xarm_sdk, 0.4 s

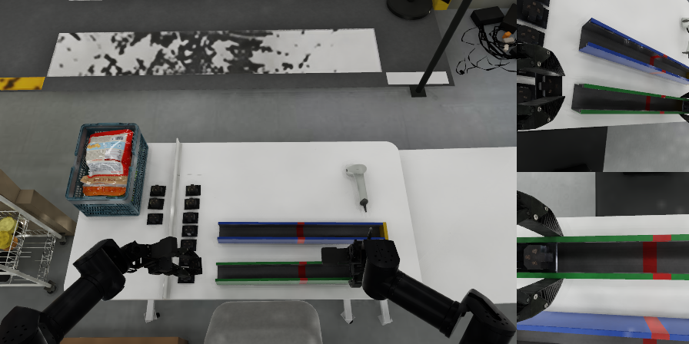R 351 -289 46, 0 0 -100, 100 -3 0, 62. L 384 214 86, 6 -61 -79, -99 -10 0, 32. Camera 70 6 1362, 45 0 -90, -4 -100 -1
right.set_servo_cartesian([350.8, -288.6, 46.0, 179.9, -0.1, 88.2])
right.set_gripper_position(564)
left.set_servo_cartesian([383.5, 214.2, 85.8, 179.8, -38.0, -84.0])
left.set_gripper_position(289)

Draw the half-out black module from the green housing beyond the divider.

right.set_servo_cartesian([350.6, -288.5, 46.0, 180.0, -0.2, 88.2])
right.set_gripper_position(189)
left.set_servo_cartesian([419.0, 260.6, 96.9, 179.7, -38.1, -66.4])
left.set_gripper_position(0)
